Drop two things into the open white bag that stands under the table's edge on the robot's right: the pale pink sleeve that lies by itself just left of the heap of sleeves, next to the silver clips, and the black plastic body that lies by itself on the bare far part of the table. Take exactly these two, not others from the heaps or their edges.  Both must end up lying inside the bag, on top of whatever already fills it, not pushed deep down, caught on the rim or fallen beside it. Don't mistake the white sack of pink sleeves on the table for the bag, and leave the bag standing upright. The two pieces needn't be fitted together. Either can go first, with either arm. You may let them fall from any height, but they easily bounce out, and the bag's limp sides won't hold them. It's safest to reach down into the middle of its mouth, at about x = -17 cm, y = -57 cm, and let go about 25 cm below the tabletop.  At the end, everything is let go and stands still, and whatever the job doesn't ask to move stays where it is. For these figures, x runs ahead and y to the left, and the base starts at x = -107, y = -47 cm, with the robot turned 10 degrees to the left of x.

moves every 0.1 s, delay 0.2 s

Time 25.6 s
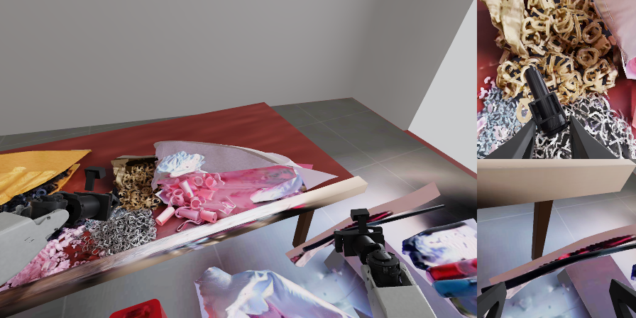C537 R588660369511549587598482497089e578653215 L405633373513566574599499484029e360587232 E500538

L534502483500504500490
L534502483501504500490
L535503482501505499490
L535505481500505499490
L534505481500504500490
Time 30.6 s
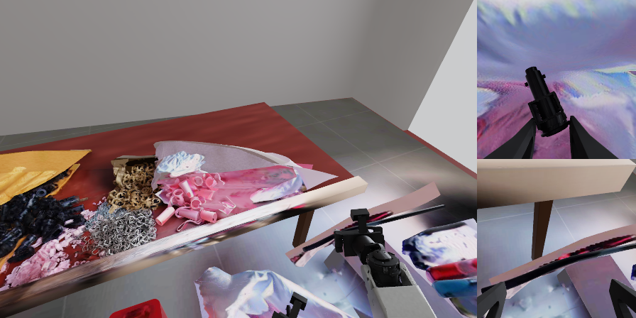C537 R588660368511549587598482497089e578653215 L537713319529583548586500449029e430647240 E500538

L501515499
L502511498
L502509499
L501509500
L501508500499500500490
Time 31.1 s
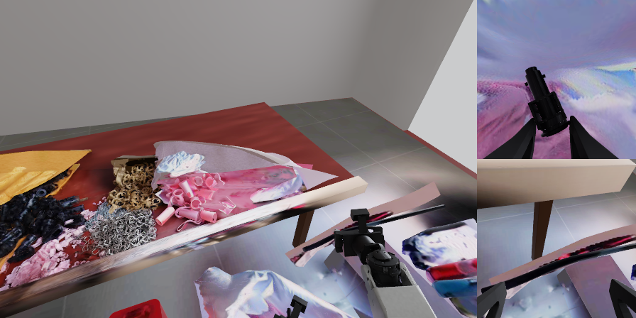C537 R588660368511549587598482497089e578653215 L538719319528583548586500449029e432647241 E500538

L502508500
L501507500
L501505500499500500519
L500502499499501500519
L501500499500501500518
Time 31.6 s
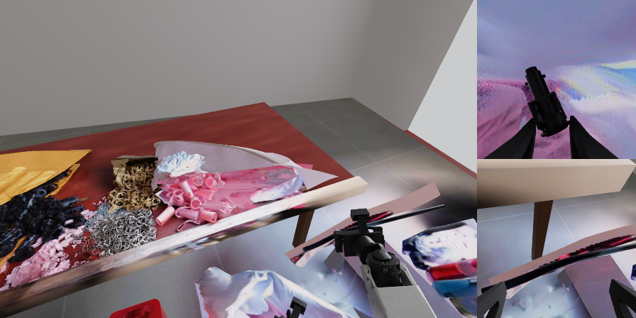C537 R588660368511549587598482497089e578653215 L538723319528584547586500449029e433647241 E500538

hold
hold
hold
hold
hold
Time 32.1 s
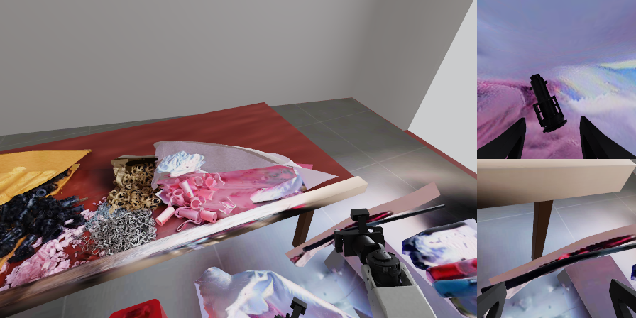C537 R588660368511549587598482497089e578653215 L539723319528584547586500449047e433647241 E500538

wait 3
L497477500501500499500
L495454501502500498500
L491440503503500497500
L485443505504499498500
L478447505504499499500e476495490
L473449505504499498500e474493490
L465456503503498498500
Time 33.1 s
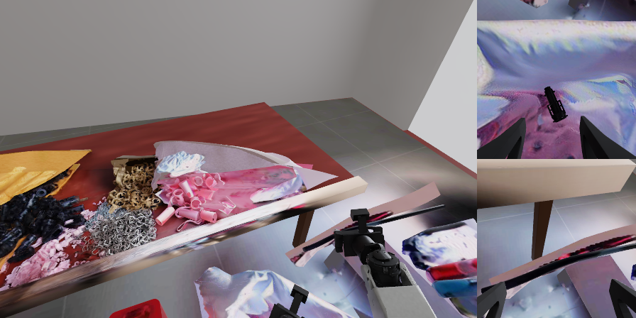C537 R588660368511549587598482497089e578653215 L536699321531580551586500448047e425645240 E500538

L457461505503497499500
L452465508504497499500
L450465510505497499500
L450467509504498499500
L451467508504498498500
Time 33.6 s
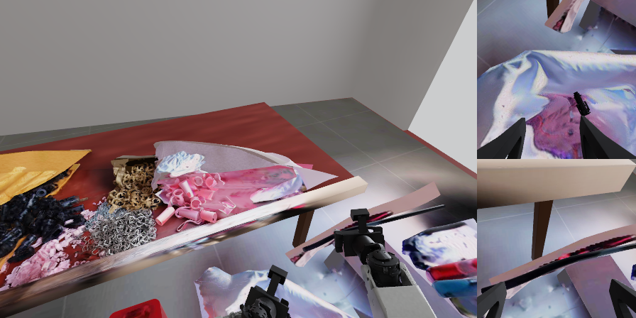C537 R588660368511549587598482497089e578653215 L519677325532575558587500451047e409639236 E500538

L451466509504498498500
L450466509504497499500
L451466509504497499500
L452466508504498498500
L452467508504498499500
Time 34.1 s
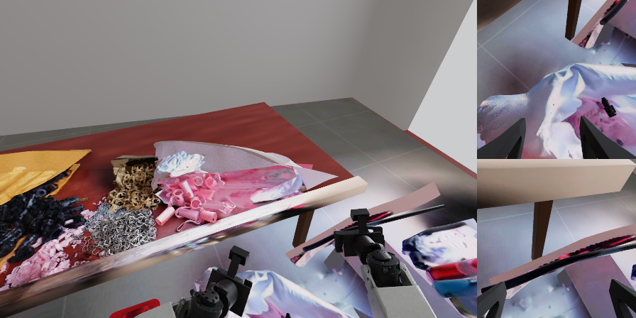C537 R588660368511549587598482497089e578653215 L496659330533569564589500455047e390627233 E500538

L449468510504497499500
L457474511504498499500
L462481510503498500500
L466484510503498500500
L480491505
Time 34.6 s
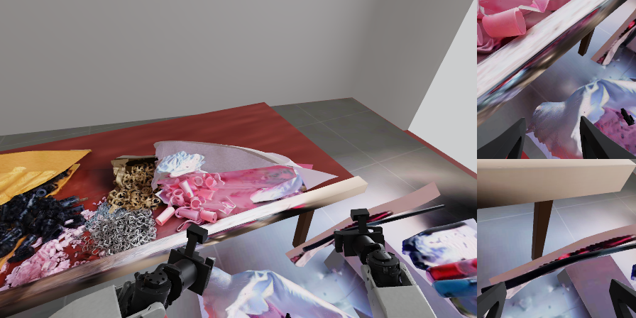C537 R588660368511549587598482497089e578653215 L474643336533563570591500458047e373609230 E500538

L477492508
L473490513499501500500
L465487517500502500500
L471492514
L474494514
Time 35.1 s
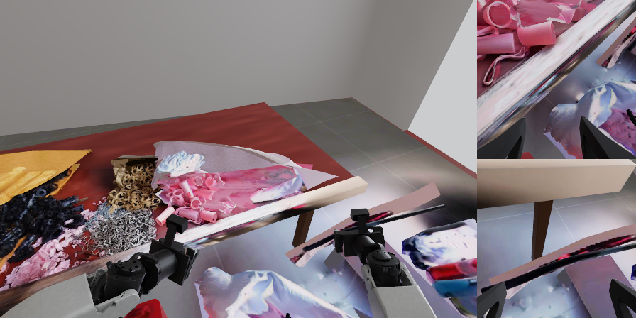C537 R588660368511549587598482497089e578653215 L464638339535562570590498456047e365599228 E500538

L474493517499501500500
L469493520499502501500
L471492519
L474493518501501502505
L475495518500503500505
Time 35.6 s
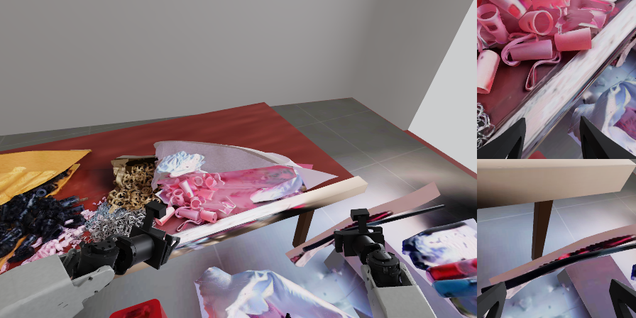C537 R588660368511549587598482497089e578653215 L450635347536563569589499455047e361589228 E500538

L468497522
L473496518500499502500e499496501
L481495514500500501500
L484496512500502500500
L485500510
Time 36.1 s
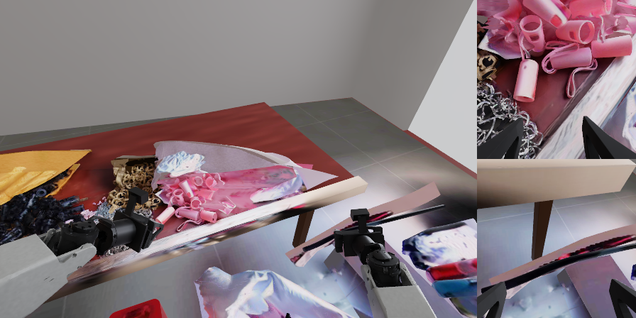C537 R588660368511549587598482497089e578653215 L439633356537563568588500452051e359584229 E500538

L485500510
L489498508
L491497507500500501500
L492498506
L492498505
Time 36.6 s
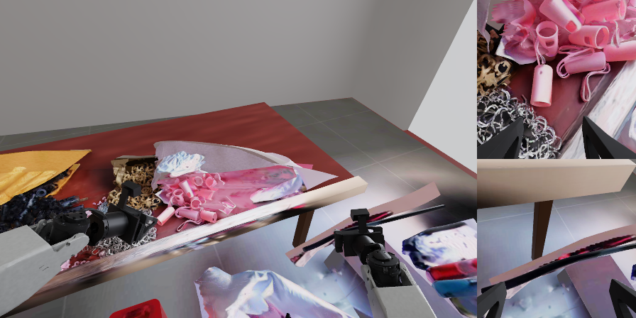C537 R588660369511549587598482497089e578653215 L434633359539564567587499450051e359584230 E500538

L492499505500501500500
L492499505
L493499505
L496499502
hold
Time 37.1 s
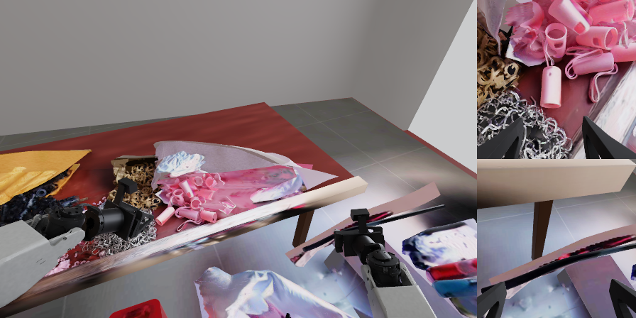C537 R588660369511549587598482497089e578653215 L431632362540564566586499449051e359584231 E500538

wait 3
L504512508495501503500
L510524516491502505500
L517526524491502505500
L518513518495502501500
L514512518
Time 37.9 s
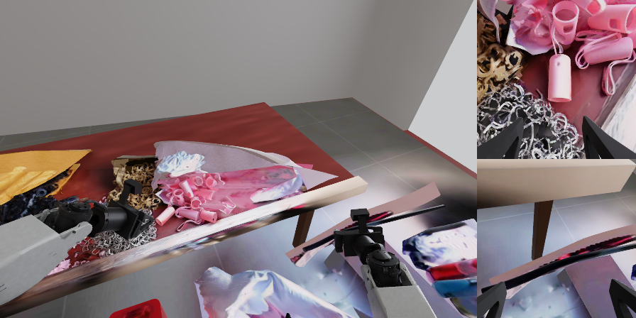C537 R588660368511549587598482497089e578653215 L430640364535572559585501448051e362589235 E500538

L511517521e513513520
L509521518e511510518
L512513513
L507501515
L505505514
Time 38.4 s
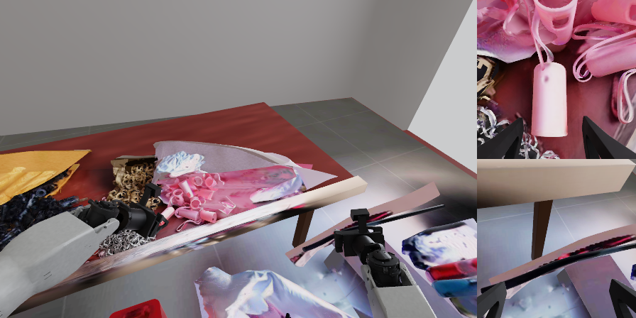C537 R588660368511549587598482497089e578653215 L437651371536575555584499446051e369598244 E500538

L504504508500500500460
L506503502500500500460e502500505
L503500501500500500462
L501499501500500500473
L500498501500500500473
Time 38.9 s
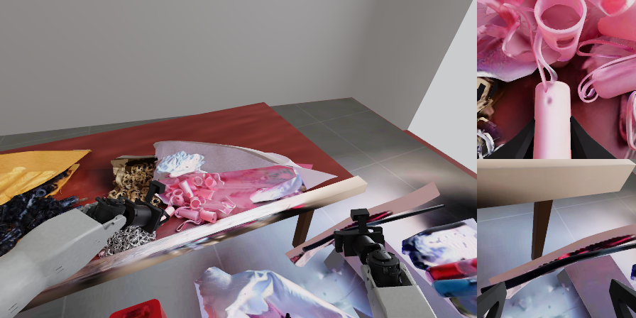C537 R588660368511549587598482497089e578653215 L438652375535575557585500447028e371600247 E500538

L500499500500500500473
L497492495
L494483490
L488475484503500498490
L484473481506500497490
L481474474508500496490
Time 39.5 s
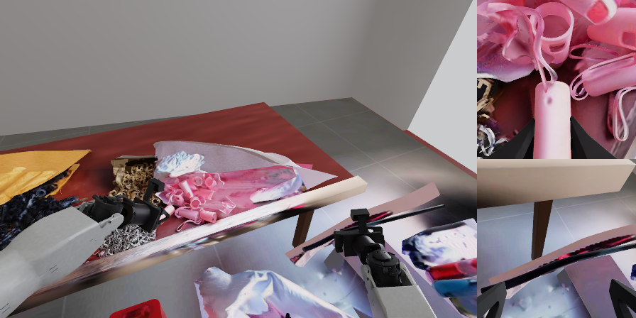C537 R588660368511549587598482497089e578653215 L438646373537574557584499446028e369596246 E500538

L480475471508499496490
L486486480505499498490
L492497491
L499502499
hold
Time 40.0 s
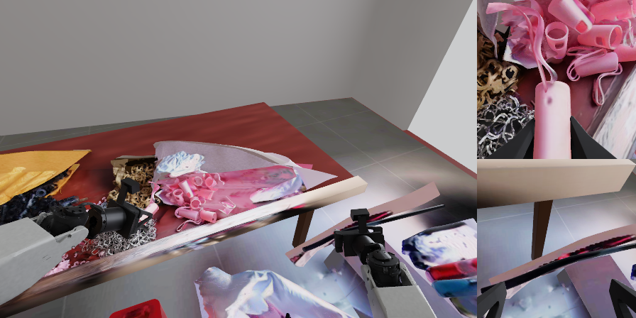C537 R588660369511549587598482497089e578653215 L431635363541564565585499447028e359582233 E500538

L502501500
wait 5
L513500492
L525501484500499500490
L533501480
L534504478500499499490
L533503479
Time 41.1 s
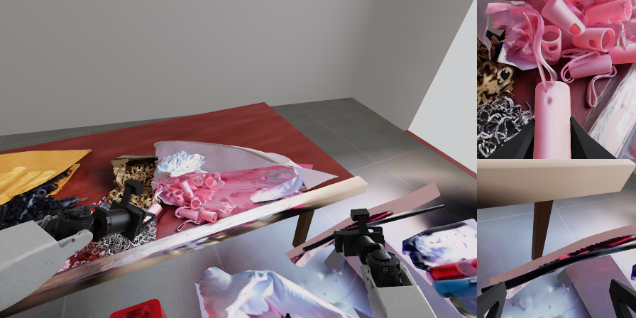C537 R588660368511549587598482497089e578653215 L436634361539563567586501448028e359583233 E500538

L533503478499500499490
L533502479499499499490
L532502479500499499490
L533503479500500498490
L533505480500499499490e511525497
